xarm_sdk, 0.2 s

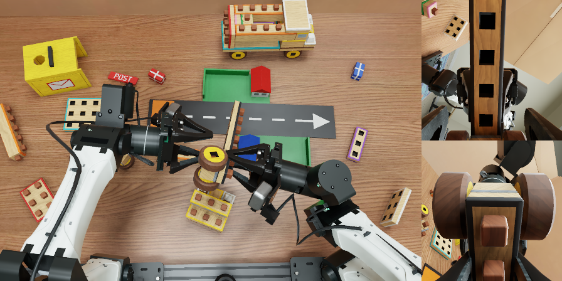R 211 -2 256, 26 96 9, 43 -20 88, 31. L 244 47 252, -5 -98 -18, 44 -19 88, 62. Camera 18 44 908, 34 -2 -94, -3 -100 1
right.set_servo_cartesian([211.4, -1.6, 256.5, 84.3, -27.8, 167.4])
right.set_gripper_position(281)
left.set_servo_cartesian([244.1, 46.8, 252.2, 101.8, 26.3, 2.3])
left.set_gripper_position(562)

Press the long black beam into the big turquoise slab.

right.set_servo_cartesian([211.3, -1.6, 256.5, 84.3, -27.8, 167.4])
right.set_gripper_position(161)
left.set_servo_cartesian([243.7, 46.8, 252.0, 102.0, 26.2, 2.4])
left.set_gripper_position(560)
